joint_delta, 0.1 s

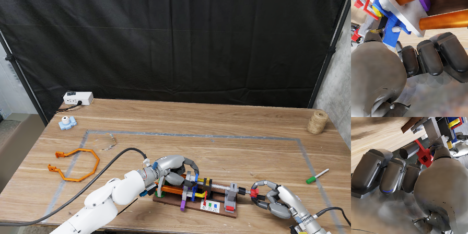R joints -73 -41 -8 -67 -12 65 -11, 397 -218 82, 29 83 -47, -95 19 -26, 24, tips -70 -146 229, -69 -179 230, -31 -138 134, -12 -143 127, 7 -146 125. L joints 59 42 28 -113 18 -5 -10, 432 -11 106, -12 -69 -71, 98 -18 0, 28, tips -52 153 219, -53 192 221, -18 147 127, 0 152 117, 17 159 112. Camera -65 50 836, 75 2 -66, 4 -100 1

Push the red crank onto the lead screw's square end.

R496505501488494490497476t500500500i500500500 L500500500500500500500488t500499500i500500500r500500500
